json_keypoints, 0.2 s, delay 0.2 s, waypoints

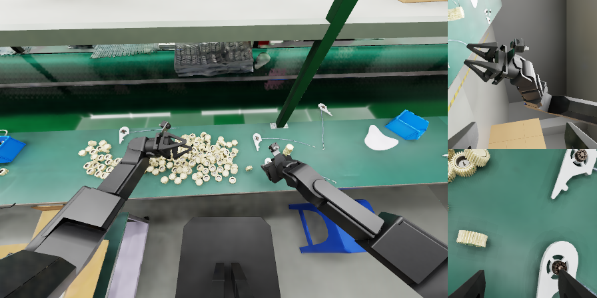R 459 -162 92, 57 29 -77, 51 -86 5, 51. L 483 159 204, 1 -100 9, -14 8 99, 60. Base. Camera 218 24 641, 50 0 -87, 0 -100 0
{"right": {"points": [390.6, -197.2, 183.7, 441.1, -131.7, 89.8, 477.3, -192.6, 93.5]}, "left": {"points": [481.9, 278.4, 194.1, 477.5, 162.2, 243.7, 488.3, 155.5, 165.2]}, "base": [0.0, 0.0, 0.000]}

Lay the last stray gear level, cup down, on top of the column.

{"right": {"points": [367.3, -158.1, 179.0, 425.2, -93.1, 89.0, 456.7, -157.3, 91.3]}, "left": {"points": [482.8, 278.3, 192.8, 477.5, 162.7, 244.1, 488.6, 155.0, 165.1]}, "base": [-0.5, -0.8, 0.000]}
